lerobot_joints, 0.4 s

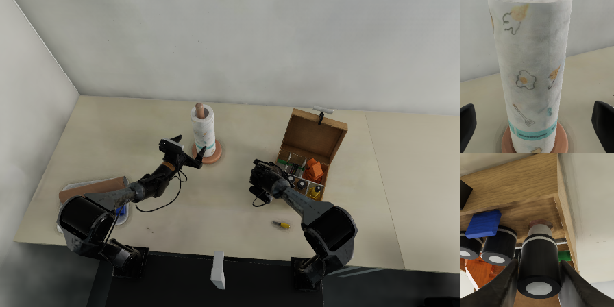R joints 41 96 -57 -41 55 -81, 321 -197 128, 43 -36 -83, 61 79 -4, 33. L joints -25 91 -33 0 -37 0, 387 127 194, 88 -38 -29, -39 -92 0, 99. Camera -97 -41 1021, 48 2 -88, 6 -100 1
{"right_j1.pos": 40.6, "right_j2.pos": 96.2, "right_j3.pos": -57.1, "right_j4.pos": -41.1, "right_j5.pos": 55.4, "right_j6.pos": -80.6, "right_grip.pos": 33, "left_j1.pos": -24.6, "left_j2.pos": 91.0, "left_j3.pos": -32.7, "left_j4.pos": -0.4, "left_j5.pos": -36.9, "left_j6.pos": -0.4, "left_grip.pos": 99}

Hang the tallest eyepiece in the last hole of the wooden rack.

{"right_j1.pos": 40.9, "right_j2.pos": 97.3, "right_j3.pos": -56.5, "right_j4.pos": -40.9, "right_j5.pos": 54.5, "right_j6.pos": -80.0, "right_grip.pos": 0, "left_j1.pos": -24.6, "left_j2.pos": 91.0, "left_j3.pos": -32.7, "left_j4.pos": -0.4, "left_j5.pos": -36.9, "left_j6.pos": -0.4, "left_grip.pos": 100}
